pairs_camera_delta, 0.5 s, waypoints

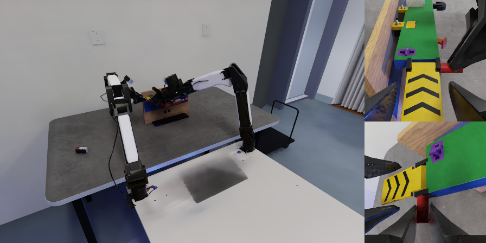R -167 -121 1152, -81 22 54, 58 45 68, 11. L -226 -134 1157, 75 16 64, 52 46 -72, 49. Camera 666, 0 -87 -49

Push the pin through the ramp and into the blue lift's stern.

R: position x=+0 y=-1 z=+1 rotation rx=-0.5 ry=-0.1 rz=-0.1 grip=+13 | L: grip=+1
